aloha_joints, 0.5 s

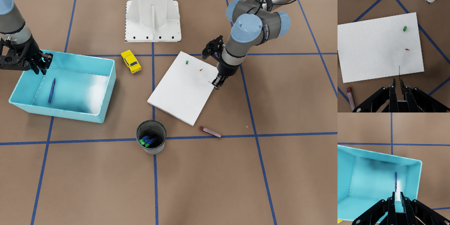R joints 40 -89 123 -90 113 59, 367 -411 131, 0 -9 -100, -3 -100 9, 22. L joints -32 -108 -104 -101 -111 63, 393 259 43, 1 0 -100, -74 67 -1, 20. Camera 847 -9 802, -41 7 -91, 6 100 5
[-0.552, -1.890, -1.817, -1.769, -1.939, 1.104, 0.23, 0.704, -1.562, 2.138, -1.572, 1.972, 1.026, 0.25]

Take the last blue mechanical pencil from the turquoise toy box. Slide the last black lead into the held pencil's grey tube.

[-0.549, -1.881, -1.823, -1.757, -1.947, 1.073, 0.23, 0.701, -1.561, 2.130, -1.564, 1.970, 1.029, 0.25]
